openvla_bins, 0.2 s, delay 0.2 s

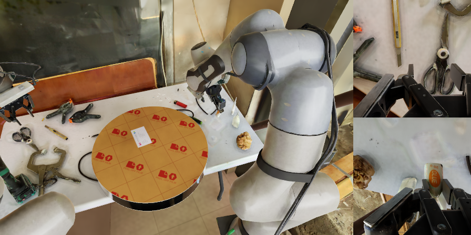R 211 -41 1104, 36 71 60, -35 -50 79, 26. L -672 8 1006, 11 73 67, -55 61 -57, 57. Camera 865, 0 -68 -73

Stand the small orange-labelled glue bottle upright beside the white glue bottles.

131 127 130 135 156 129 0 128 128 128 128 128 128 163
